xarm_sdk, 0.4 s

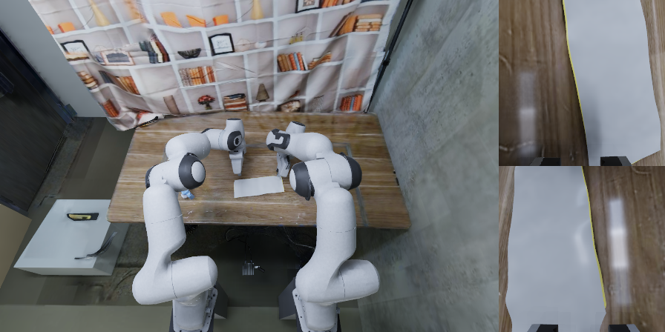R 568 -124 40, -43 27 -86, 89 0 -45, 29. L 571 78 38, -53 -8 -84, -85 4 53, 23. Camera -131 18 1225, 53 1 -85, 1 -100 0
right.set_servo_cartesian([568.1, -124.3, 40.2, -152.5, -14.2, 82.8])
right.set_gripper_position(318)
left.set_servo_cartesian([570.7, 77.6, 38.3, 148.0, -5.1, -89.3])
left.set_gripper_position(248)

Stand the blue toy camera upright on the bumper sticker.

right.set_servo_cartesian([567.5, -124.2, 39.8, -152.4, -14.2, 82.8])
right.set_gripper_position(348)
left.set_servo_cartesian([569.5, 79.7, 37.9, 148.0, -5.4, -89.1])
left.set_gripper_position(263)
